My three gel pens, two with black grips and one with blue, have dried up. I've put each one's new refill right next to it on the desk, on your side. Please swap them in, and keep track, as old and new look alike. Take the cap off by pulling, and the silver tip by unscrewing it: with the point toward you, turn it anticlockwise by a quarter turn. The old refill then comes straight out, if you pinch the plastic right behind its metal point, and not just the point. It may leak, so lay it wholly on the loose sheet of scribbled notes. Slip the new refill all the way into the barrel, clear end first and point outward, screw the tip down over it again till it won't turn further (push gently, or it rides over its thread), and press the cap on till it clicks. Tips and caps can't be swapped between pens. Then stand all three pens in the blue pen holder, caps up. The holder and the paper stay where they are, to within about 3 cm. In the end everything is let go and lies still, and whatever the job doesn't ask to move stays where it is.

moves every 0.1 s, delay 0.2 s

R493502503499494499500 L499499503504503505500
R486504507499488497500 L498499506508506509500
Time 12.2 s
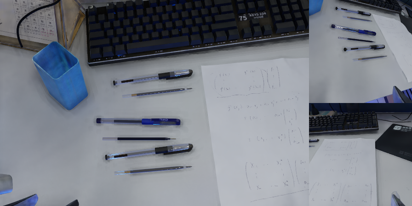C558 R563647308483536592598507516088 L459659308551545573582449474088

R480502509500484497492 L499496508511509512492
R479499509501482497492 L500495508512510512492
R479498509501482497491 L500494508513510513491
R479498509502482497495 L500492509513510513495
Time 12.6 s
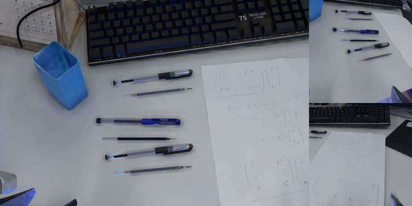C558 R559651311473541587596504528083 L458660310551546573585460466083

R478495510503482497493 L500493509513510513494
R479493511503482497495 L500492509513511512500
R479494511503482497493 L500491509514511512493
R479495511503483497495 L501490509514511513495
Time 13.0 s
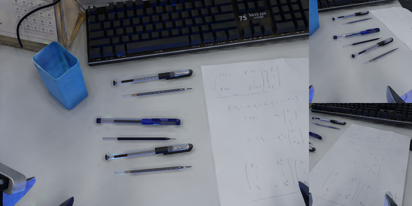C558 R553654313457546578588501548073 L457659314552545573585478452075

R480497510502483497493 L501491509514510513493
R480496511502483497495 L500492509513510513500
R480498509502482497493 L500492509513510512494
R480499509502482497495 L500492509514510512500
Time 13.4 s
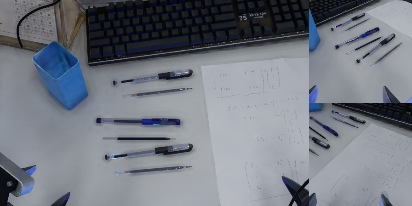C558 R546655317444549567576499564065 L457657317554544572581499441067

R481499509501482497493 L500492509514511513493
R481499509501482497495 L500492509513511513495
R481502507500482497493 L500492509513510513493
R481504505499483497500 L500494508513510512495
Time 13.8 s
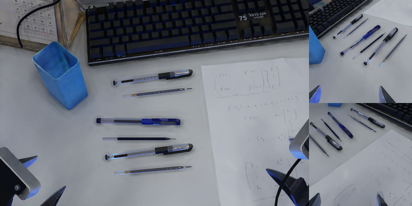C558 R539656321434553554561496579056 L456656320555542572572519433059

R481503505499483497494 L499494508513510512493
R482503505499482497500 L500493508513511513500
R481503504499482497493 L500493508513511513494
R481504503499482496495 L500494508512510513500
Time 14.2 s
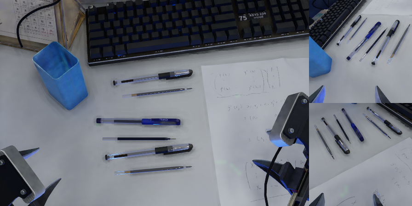C558 R533658325428557539545495589049 L456654323557542571560538430051

R481504503498482497493 L500495508512510512494
R482504503498482497495 L500495508512510512495
R479505504497480497493 L500496507512511513493
R476505505497477496500 L500495507512511513495
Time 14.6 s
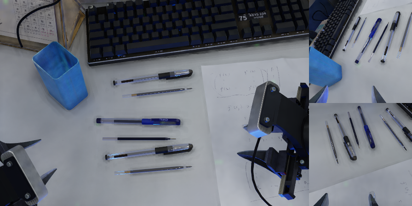C558 R527660328425562523525495597040 L456652326558541570545556430044

R477507503497479496493 L500496506511510513494
R479508500497481497495 L500497506511510512495
R481509498497486499494 L500497506511510512493
R482508497498489500500 L500497506511510512495
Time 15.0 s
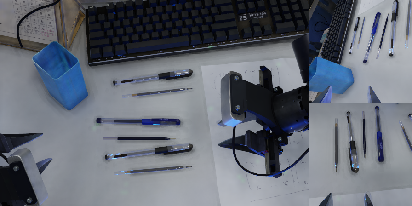C558 R519664332426567503500497600032 L456651329559541569526571435036

R488503496498494501500 L501497504507508508500
R490502497499497501500 L501498502505506505500
R491503498 L501498501503505503500
R491504498 L502498501503504503500
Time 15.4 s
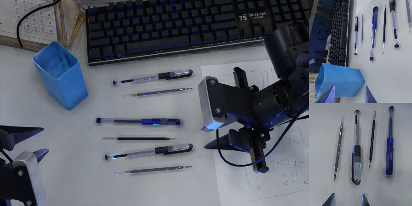C558 R514668332428569493489498599027 L456650331560541568511581442031

R492503499 L502498501503504503500
R493503499 L501499500503503502500
R493504499 L501498501503503502500
R494504499 L501498501503503502500
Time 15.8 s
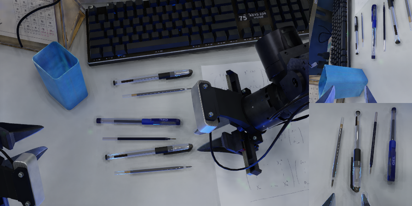C558 R511670332427568493488497599027 L456650332561541568505583445031

R495503499 L502497501502503502500
R496500498 L502497500501503501500
R498499498 L501498499
R499498498 L502499499
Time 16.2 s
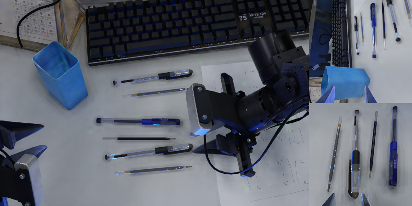C558 R510672333427568493488497599027 L456650332561542568501585447031

R499498498 L502499499
R499498498
R499498498
R499499498
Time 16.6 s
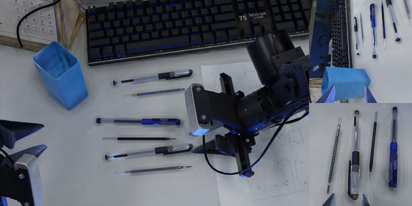C558 R509672333427568493488497599027 L456650332561542567501585447031

R499499498
R500498498
R500499499
hold
hold
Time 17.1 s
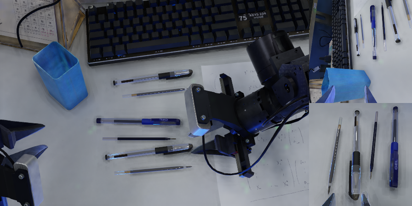C558 R509672332427568493488498599027 L456649332562541567501585447031

hold
R492505501500499501500
R483511503500498501500
R484515502
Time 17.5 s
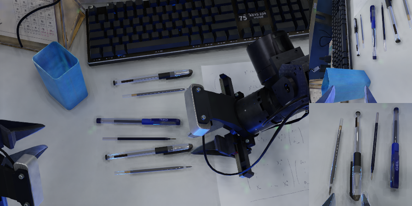C558 R509672332427568492488498599027 L456649332562541567500585447031

R491515502
R497510503
R499506503
R500503502
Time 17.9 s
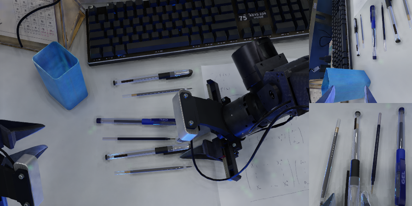C558 R505676332427567490486499599027 L456649332562541567500585447031

R500502501
R500502501
R500502501
R500502501500500500473
R500502501500500499473
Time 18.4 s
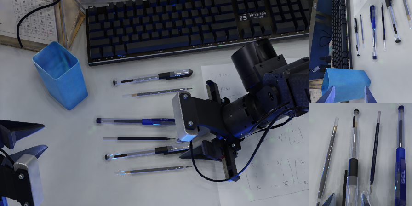C558 R504677333426567491486498599027 L456649332562541567500585447031

R500501501500500499486
R501501500500500499486
R501501500500500499486
R499481499500502500490
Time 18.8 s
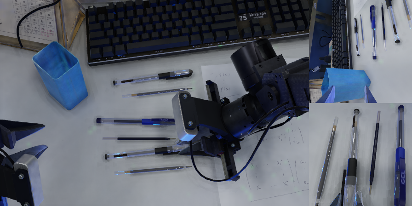C558 R504677333426567491486498599014 L456649332562541567500585447031

R497461498500504500490
R487449496501509501490
R479452494500512502490
R470469495499510502490
R467481499500507501490
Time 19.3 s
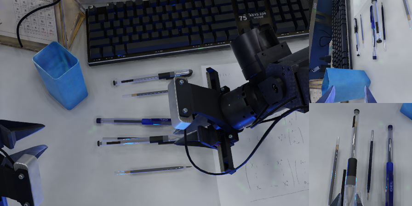C558 R501665332426567496493498600014 L456649332562541567500585447031

R468487502500504501490
R478491503
R483494503
R483495503
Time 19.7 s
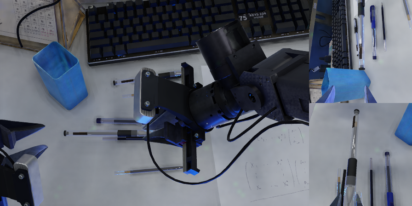C558 R490658330425567500499499600014 L456649332562541567500585447031

R481494502
R484495502
R488495503
R490495502
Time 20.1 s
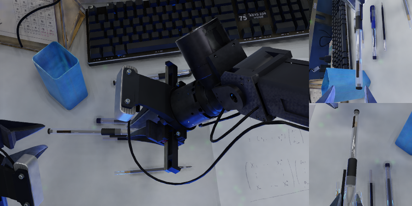C558 R483657331425567501500499600014 L456649332562541567500585447031

R490495502
R490496501
R491497501
R492497501
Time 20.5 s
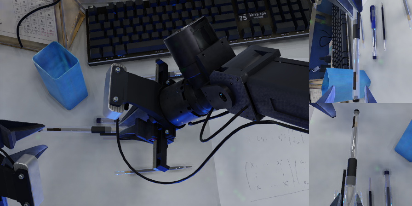C558 R481656331425567501500499600014 L456649332562541567500585447031

R495497502
R497497502
R498497501
R499497501
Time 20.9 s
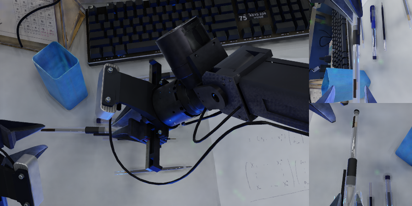C558 R479656331425567501500499600014 L456649332562541567500585447031

R499497502
R499497502
R499497501
R499497501
R499498501
R499498501
R499498500
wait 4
L508506507494501498489
L515512515488502497489
L516512515488501498492
L512511512492499499500
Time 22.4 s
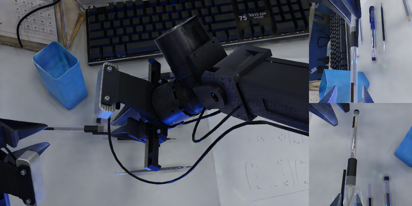C558 R478656331425566501501499600014 L458651334564543564501582443024

L507507507496499499500
L503503505
L501499504500499500495
L500499502500499500495
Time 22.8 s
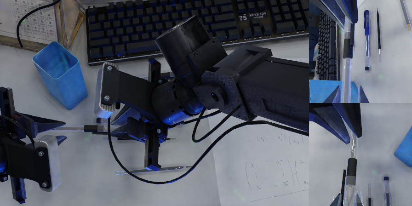C558 R478656331425566501501499600014 L462655337565548559501576435019

hold
hold
hold
hold
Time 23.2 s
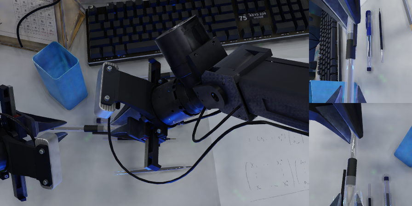C558 R478656331425566501501499600014 L463654338565548559502577436014

L500501500500499501486
L500500500501500501486
L500500500501500500491
L500500500500500500491
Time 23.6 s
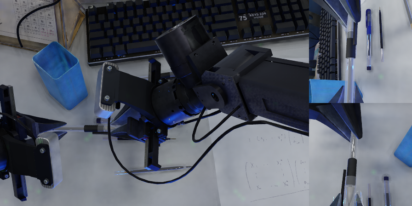C558 R478656331425566502501498600014 L462655338564548559502576436010

L500500500500500500491
R509500500
R519501499
R531501498
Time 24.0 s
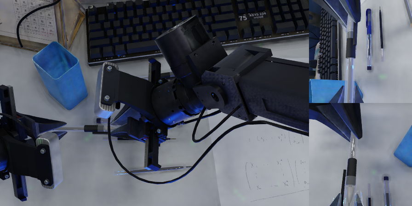C558 R478656331425566502501498600014 L462655338565548559502577436010

R539502499499500499490 L496502502
R532505504500502497490 L491504505500495503491
R527524508500503496490 L484508509499492505491
R514536502 L496503501
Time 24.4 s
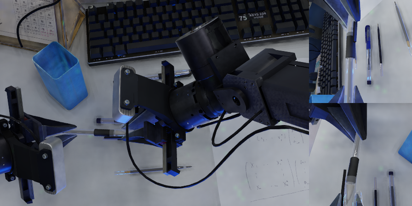C558 R486653329423564500499498600014 L465653337569546557501577436010

R504543497500498500490 L502499495
R500544500500498502490 L502498491501501500491
R497538502 L502498490
R498530500 L502498489
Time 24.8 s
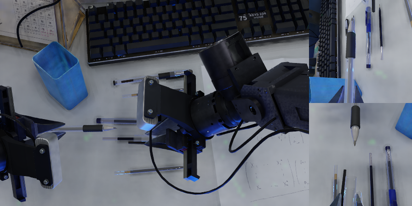C558 R491665331425566502501498600014 L462655338563549560502577436010

R499523500 L501498488500500501491
R500516499 L501499486
R502511498 L500499486
R502507497 L500499486499500501491
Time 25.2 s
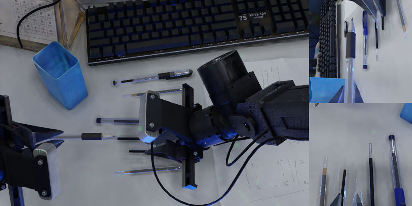C558 R490674332424564503501497600014 L462654334563549561502577436010

R502507497 L500499486
R502507497498499500514 L501500491
R502506497498499500514 L501501495
R502506497498500500511 L501500498
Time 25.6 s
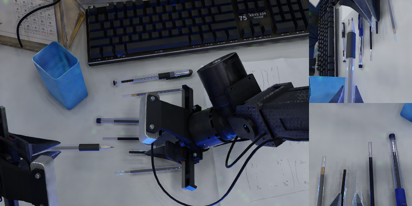C558 R490675332423564503501496600015 L461654329562550561501577436010

R502504498
R501503499
R501502499
hold
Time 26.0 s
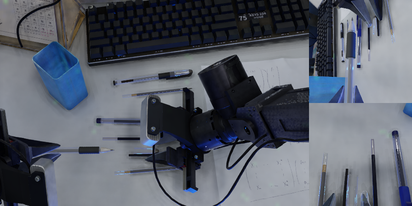C558 R491676331423564502500498600027 L461654328562550561501576436010

R498486497
R496471495499500499500
R495468495
R492470491498501498500
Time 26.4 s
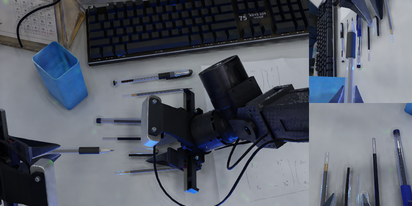C558 R490673330423564501500499600027 L461654328562550561501577436010

R491475487495501497500
R489475486495501497500
R494483492497502498500
R496487494498502498495
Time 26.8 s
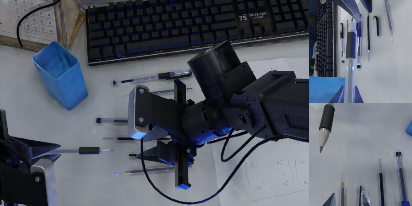C558 R487664327424565498499502600027 L461654328562550560501577436010

R496487495498502498495
R495485494
R496487495499501499500
R497489497
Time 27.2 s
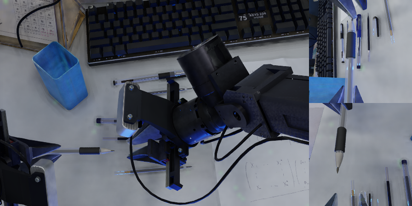C558 R485659324425566497500505600023 L461654328562550560501577436010

R497490498499502499500
R497490497
R497490497499501499500
R497490498
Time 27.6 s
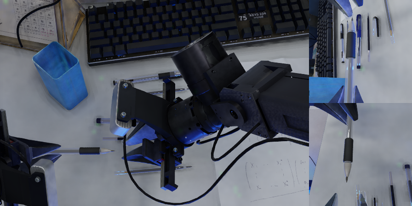C558 R483656322425566496500507600022 L461654328562550560501577436010

R498492499
R499495499
R500496500
R500496501
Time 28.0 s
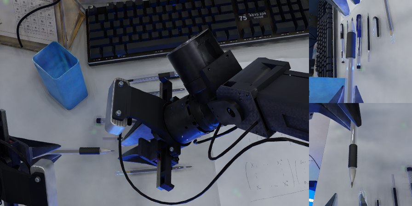C558 R483654321426566495500509600022 L461654328562550560501577436010

R500496501
R500496501
R500497501
R500498501
hold
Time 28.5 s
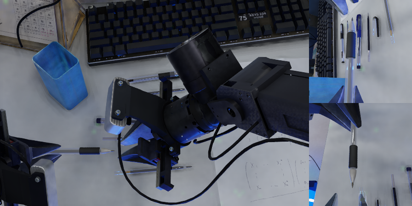C558 R483654321426567495501508600022 L461654328562550560501577436010

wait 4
R489502501499499500495
R478503502498497501495
R481506500498498501500
R492507498
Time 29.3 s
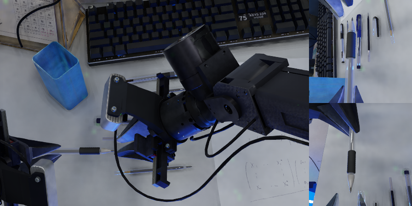C558 R480652322425566495500507600019 L461654328562550560501577436010

R497504499498500500495
R498503500499499501495
R499503499
R499503499
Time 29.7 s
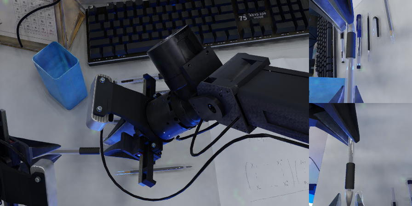C558 R477653322425566494500509600015 L461654328562550560501577436010

R499503499
R500503500
R500501500500500500487
R500501500500500500487
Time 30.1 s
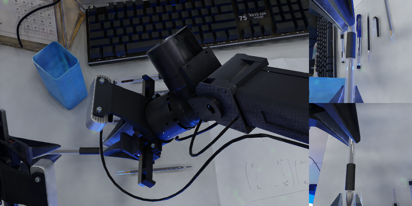C558 R476654322425566493499509600013 L461654328562550560501577436010

R500501500500500500494
R500501500500500500494
R500501500500500500494
R500501500508500500494 L500501500493500501491
R501501500516501500494 L500501500485500501491
R501499501522502499494 L500500500480499500491
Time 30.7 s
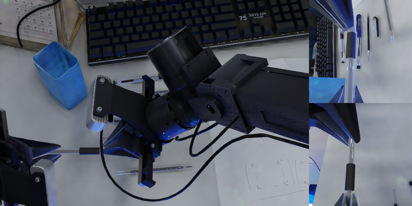C558 R476654322425565493499509600007 L461654328562551560501576435010

R501499502524501499494 L499499500479499500491
R501500501524501499494 L499501499478498500491
R501500501524501499494 L500501499478499500491
R501499502524501499494 L499500499478499500491
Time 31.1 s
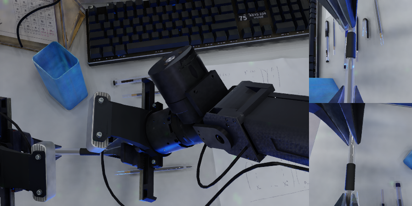C558 R476655322424565510499484599007 L462655328562564546500558418010

R501499502523501500494 L499500498479498500491
R501499502523501500494 L499500497479498499491
R501499502524502500494 L500500498478498499491
R501498502524502500494 L500499498478499499491
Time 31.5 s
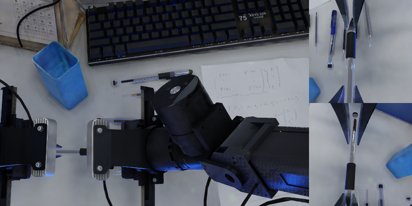C558 R476655322424559528499456590007 L461657328561574527500534406010

R501497502524501500494 L500498497478499499491
R500497502524501500494 L500498496478499499491
R499497502524501500494 L501498495477499498491
R510497502515501500494 L501498495484499498491
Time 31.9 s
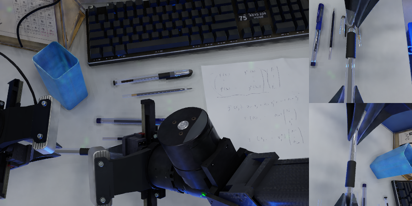C558 R477656322425549545499432573007 L461658328560579507501508400010

R522497502507501500494 L501498495492499498491
R525500504498501500494 L501497497
R521502506492501501494 L501498499
R517507507485501501494 L500498499506499499491
